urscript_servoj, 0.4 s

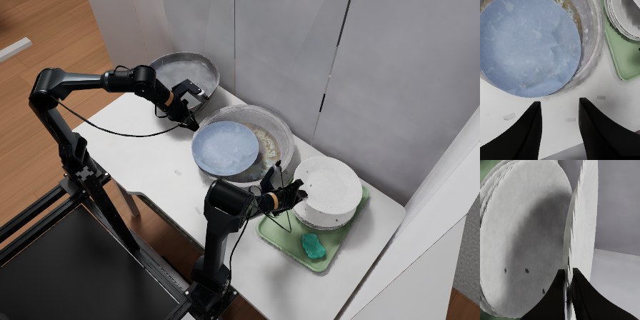R joints 12 102 -29 41 -49 -105, 394 -326 125, 84 -32 -45, 42 -16 90, 5. L joints -46 89 -83 4 61 -39, 278 31 297, 36 -31 -88, -20 -95 25, 30. Camera -173 -561 1198, 42 37 -83, 66 -75 0
servoj([0.2044, 1.7865, -0.5084, 0.7240, -0.8582, -1.8332]) # right
rq_move(242) # right
servoj([-0.8048, 1.5526, -1.4511, 0.0703, 1.0662, -0.6845]) # left
rq_move(178) # left

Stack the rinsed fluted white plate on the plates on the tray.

servoj([0.2001, 1.7981, -0.4961, 0.7034, -0.8719, -1.8140]) # right
rq_move(255) # right
servoj([-0.8203, 1.5421, -1.4579, 0.1171, 1.0763, -0.7107]) # left
rq_move(179) # left
